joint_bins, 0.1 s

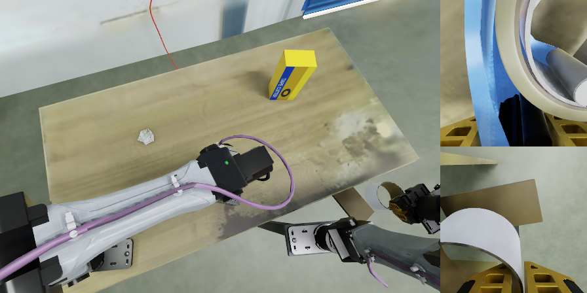R joints -73 83 45 -51 0 -3, 62 -519 39, 0 0 -100, -94 -34 0, 6. L joints -67 112 83 -60 0 -51, 142 -25 61, 0 -1 -100, -27 -96 1, 38. Camera 88 -6 610, 31 -5 -95, -7 -100 3

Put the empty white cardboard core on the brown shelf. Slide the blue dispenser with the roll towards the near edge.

128 129 127 130 128 128 0 127 129 129 128 128 127 0
